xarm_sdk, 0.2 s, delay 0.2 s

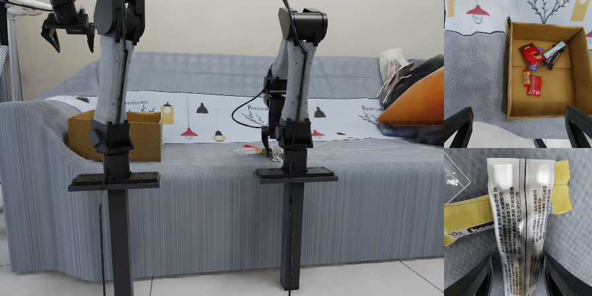R 229 -252 14, 15 -5 -99, -26 -96 1, 52. L 231 373 348, 64 2 -77, 5 -100 2, 90. Camera -790 80 226, 97 -14 -18, -14 -99 0
right.set_servo_cartesian([229.4, -252.0, 13.9, 179.6, -8.9, -15.3])
right.set_gripper_position(451)
left.set_servo_cartesian([231.0, 373.4, 348.0, 178.8, -40.0, 3.5])
left.set_gripper_position(778)

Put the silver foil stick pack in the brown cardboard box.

right.set_servo_cartesian([229.5, -253.2, 20.7, 179.9, -9.3, -15.3])
right.set_gripper_position(323)
left.set_servo_cartesian([231.1, 373.5, 348.2, 178.9, -40.0, 3.4])
left.set_gripper_position(780)
